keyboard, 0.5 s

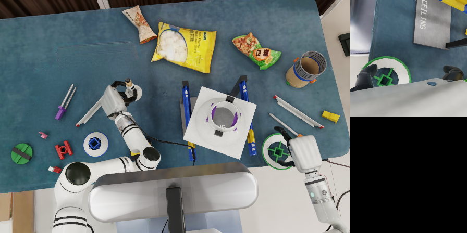R 340 980 128, -48 83 30, -17 -42 89, 105, tips -2 71 141, -9 166 143, -18 69 92, -34 75 80, -50 77 69. L -151 990 331, 54 50 68, -78 1 62, 20, tips -2 99 116, 17 119 145, 20 69 88, 37 74 78, 53 78 69. Camera 1119, 0 97 23, 100 0 0

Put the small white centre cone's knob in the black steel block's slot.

R> x1 L> d8 r16 s54 i1 e10 x20
